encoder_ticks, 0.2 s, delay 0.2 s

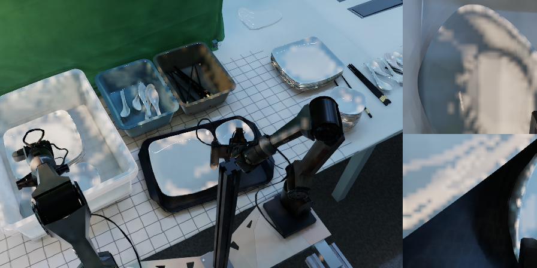R joints 59 78 -22 -64 51 45, 224 -220 77, 65 -26 -72, 63 -35 69, 23. L joints 6 93 -61 11 49 -4, 338 369 99, 21 17 -96, 10 -98 -16, 4. Camera -410 213 1142, 55 -27 -79, -44 -90 0
2722,2940,1796,1323,2628,2558,23,2118,3104,1356,2168,2602,1999,4

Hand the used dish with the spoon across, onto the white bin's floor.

2722,2940,1796,1323,2628,2556,22,2117,3122,1376,2182,2591,1988,0
